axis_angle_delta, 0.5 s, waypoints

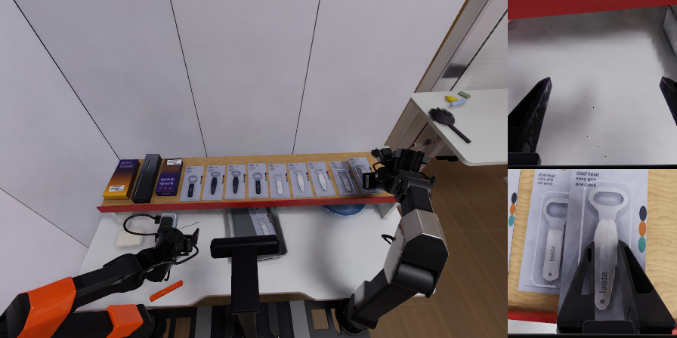R 372 -419 209, 75 4 -66, 7 -100 1, 18. L 238 208 139, 81 -9 -58, -10 -99 0, 92. Camera -106 -14 840, 64 -2 -77, -5 -100 -1

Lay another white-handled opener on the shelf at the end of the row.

right position: 2.2 -2.4 -4.5; rotation: 0.22 0.64 -0.74 0.9; gripper: 0.0
left position: 0.0 0.0 0.1; rotation: 0.42 -0.20 -0.89 0.8; gripper: 9.3
